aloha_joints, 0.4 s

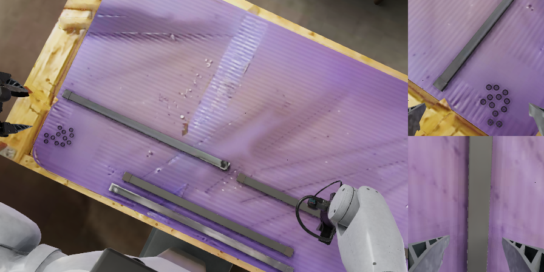R joints -70 -60 26 -48 -24 14 40, 285 -263 44, 0 0 -100, 100 1 0, 41. L joints 95 -18 -35 -56 -38 -26 -35, 190 479 179, 29 -39 -87, -80 -60 0, 83. Camera 130 -3 1247, 17 8 -98, 43 -90 0
[1.654, -0.321, -0.610, -0.974, -0.666, -0.456, -0.610, 1.00, -1.219, -1.043, 0.461, -0.842, -0.411, 0.237, 0.698, 0.50]

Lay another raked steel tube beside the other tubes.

[1.654, -0.321, -0.610, -0.974, -0.666, -0.456, -0.610, 1.00, -1.189, -1.142, 0.451, -0.645, -0.417, 0.155, 0.647, 0.50]
